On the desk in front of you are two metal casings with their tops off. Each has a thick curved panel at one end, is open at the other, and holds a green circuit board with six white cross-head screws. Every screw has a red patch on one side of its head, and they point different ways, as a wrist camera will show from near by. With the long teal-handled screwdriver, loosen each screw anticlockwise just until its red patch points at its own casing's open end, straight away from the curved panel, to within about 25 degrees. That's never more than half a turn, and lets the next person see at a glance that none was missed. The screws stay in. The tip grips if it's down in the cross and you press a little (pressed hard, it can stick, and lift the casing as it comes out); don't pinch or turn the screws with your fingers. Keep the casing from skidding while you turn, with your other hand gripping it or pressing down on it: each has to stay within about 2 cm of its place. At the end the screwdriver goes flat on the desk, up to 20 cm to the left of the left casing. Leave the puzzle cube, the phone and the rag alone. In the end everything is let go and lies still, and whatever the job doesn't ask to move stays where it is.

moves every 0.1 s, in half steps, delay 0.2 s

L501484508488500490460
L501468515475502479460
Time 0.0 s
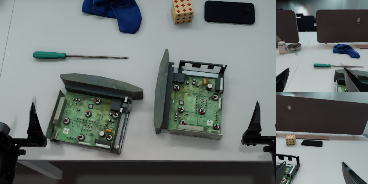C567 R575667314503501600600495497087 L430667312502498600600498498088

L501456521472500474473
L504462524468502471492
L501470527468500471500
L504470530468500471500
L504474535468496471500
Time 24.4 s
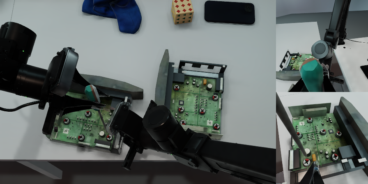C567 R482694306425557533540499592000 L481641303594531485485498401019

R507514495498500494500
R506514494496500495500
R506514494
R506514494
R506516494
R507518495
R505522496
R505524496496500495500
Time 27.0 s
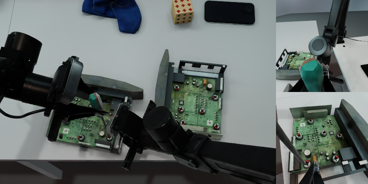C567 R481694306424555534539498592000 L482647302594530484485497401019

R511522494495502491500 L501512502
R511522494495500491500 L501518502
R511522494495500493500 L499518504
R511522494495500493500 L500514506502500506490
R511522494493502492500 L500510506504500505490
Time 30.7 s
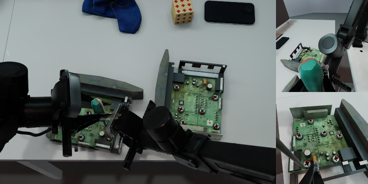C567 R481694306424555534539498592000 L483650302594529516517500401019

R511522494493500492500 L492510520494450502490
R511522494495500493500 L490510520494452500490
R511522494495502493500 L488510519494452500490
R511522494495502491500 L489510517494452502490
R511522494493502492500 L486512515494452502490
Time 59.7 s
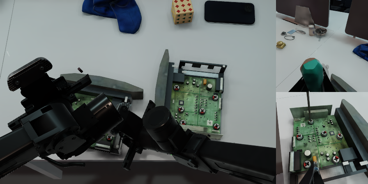C567 R481695306423555533539498592000 L449647320446532578582499558019

R513522495495502493500 L495494498
R513522495495502493500 L495494498
R513522495495502491500 L495494498500500506490
R511522496495502491500 L495494498
R511522496495502491500 L497494499
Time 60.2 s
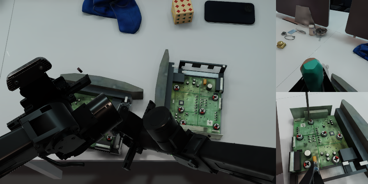C567 R481694306423555533539498592000 L449647320445532577582500558019

R511522496495502491500 L498494501
R511522496495502491500 L498496501
R511522496495502491500
R511522496495502491500
R511522496495502491500
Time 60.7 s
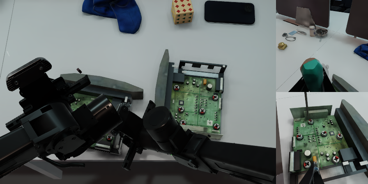C567 R481694306423555533539498592000 L448647320445531577582501558019

R511522496495502491500
R511522496495502491500 L501500502500508500490
R511522496495502491500 L503498503500518500490
R511522496495502491500 L508492504501526497490
R511522496495502491500 L513494506497532499490
R513522495495502491500 L518494508496538501490
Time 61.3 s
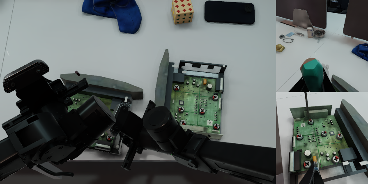C567 R481695306423555533539498592000 L448646319450529581585500552019

R511520496495502491500 L520494510498544501490
R511522496495502491500 L522494509500548500490
R511522496495502491500 L525494510500550500490
R511522496495502491500 L527496510500550500490
R511522496495502491500 L528494507499552498490
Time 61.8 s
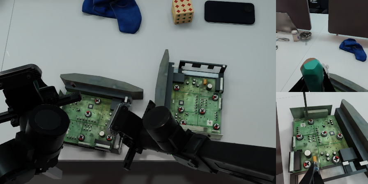C567 R481695306423555533539498592000 L448645319474530592596501527019

R511522496495502491500 L527494505501554497490
R511522496495502491500 L529494504503554497490
R511522496495502491500 L531492504503554497490
R511522496495502491500 L531490504503554497490
R513522495495502491500 L530490500503556497490
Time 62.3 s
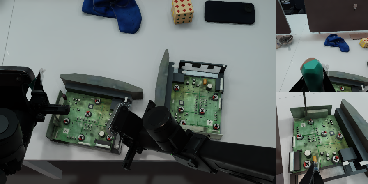C567 R481695306423555533539498592000 L448646319505532595600501494019

R511522496495502491500 L531490497505556496490
R511522496495502491500 L532490495505556496490
R513522495495502491500 L531488493506556498490
R513522495495502493500 L531486491506558498490
R511522496495502491500 L529484487508558497490
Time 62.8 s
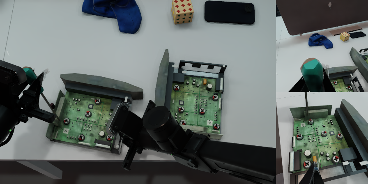C567 R481695306423555533539498592000 L449647320540533586591498459019

R511522496495502491500 L529488485508556497490
R511522496495502491500 L526488484507556495490
R513522495495502491500 L526486484507556495490
R511522496495502491500 L524486483507556495490
R511522496495502491500 L521486482509540495490
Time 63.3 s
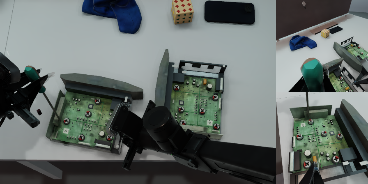C567 R481695306423555533539498592000 L450648319565534569574497432019

R513522495495502491500 L517484483509524495490
R511522496495502491500 L514480486509514495490
R511522496495502491500 L511482490506512494490
R511520496495502491500 L512482492506510494490
R513522495495502491500 L512482492506510494490
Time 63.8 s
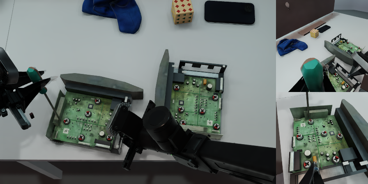C567 R481695306423555533539498592000 L451648318575534557561497421019

R513522495495502493500 L509484495506508494490
R511522496495502493500 L507490495505506496490
R511522496495502491500 L504494499
R513522495495502491500
R511522496495502491500
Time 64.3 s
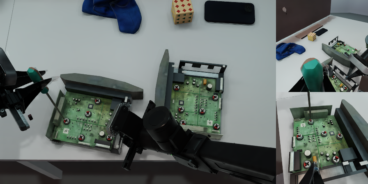C567 R481694306423555533539498592000 L452646317578530555558498419019

R511522496495502491500 L501504497
R511522496495502491500 L501510497
R511522496495502491500 L501518497
R511522496495502491500 L499522498
R511522496495502491500 L500522500
R511522496495502491500 L500522500
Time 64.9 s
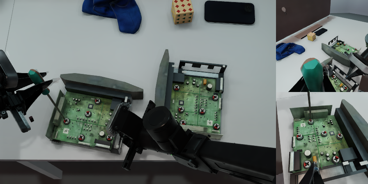C567 R481695306423555533539498592000 L452648317578529555558498418019

R511522496495502491500 L497516503498482501490
R511522496495502491500 L494512506498464501490
R511522496495502491500 L490512512494452502490
R511520496495502491500 L485512516494448500490
R511522496495502491500 L482512515494446500490
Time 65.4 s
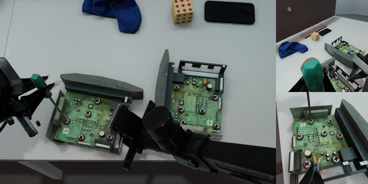C567 R481695306423555533539498592000 L453649316572528563566500425019

R511522496495502491500 L482512515494446500490
R511520496495502493500 L481514513493446498490
R513522495495502493500 L479512512493446498490
R513522495495502491500 L478512510493446498490
R511522496495502491500 L477512508495446498490
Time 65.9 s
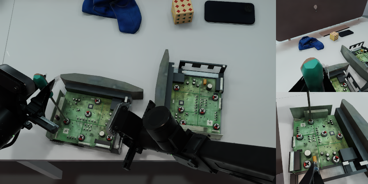C567 R481695306423555533539498592000 L453649318542529586590502456019

R511522496495502491500 L477512506495446498490
R511522496495502491500 L476512504495446498490
R511522496495502491500 L478512504495446498490
R511522496495502491500 L479512501495446498490
R511522496495502491500 L483502500495464498490
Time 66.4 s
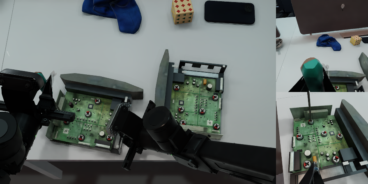C567 R481695306423555533539498592000 L452649319511529595599501488019

R511522496495502491500 L486492497497482499490
R511522496495502491500 L492486496498494501490
R511522496495502491500 L493480498
R511522496495502491500 L491486499
R511522496495502491500 L491496499
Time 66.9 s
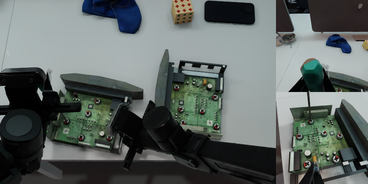C567 R481695306423555533539498592000 L451648320495531595600500505019

R511522496495502491500 L492502501
R511522496495502491500 L492500501
R511522496495502491500 L492500501
R511522496495502491500 L492500501
R511522496495502491500 L492500501
R511522496495502491500 L494498500
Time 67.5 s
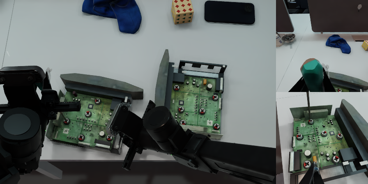C567 R481695306423555533539498592000 L451647320495531595600501505019

R511520496495502493500
R511522496495502493500
R511522496495502491500
R513522495495502491500
R513522495495502491500 L502494499500514500490
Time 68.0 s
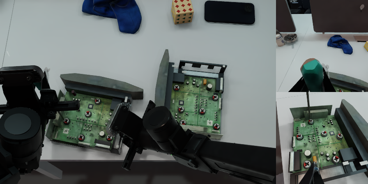C567 R481695306423555533539498592000 L451646320493531595600501507019

R511522496495502491500 L506486500500530500490
R511522496495502491500 L515482501500542500490
R511522496495502491500 L526482501498548501490
R511522496495502491500 L532488501501550502490
R511522496495502491500 L538494499501550502490
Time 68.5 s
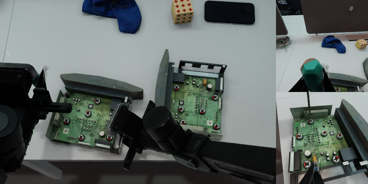C567 R481695306423555533539498592000 L451643320512531594599499488019

R511522496495502491500 L543498502501550502490
R511522496495502491500 L544496503502548499490
R511522496495502491500 L546496505504548499490
R511522496495502491500 L548490504506548498490
R511522496495502491500 L547486502506550498490
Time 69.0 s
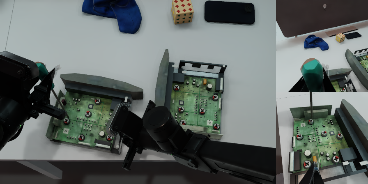C567 R481695306423555533539498592000 L456644321539534586591498459019

R511520496495502493500 L545488501506550498490
R511522496495502493500 L542490498506548498490
R511522496495502491500 L537490495506546498490
R513522495495502491500 L526490495506532498490
R513522495495502491500 L520496491504534499490
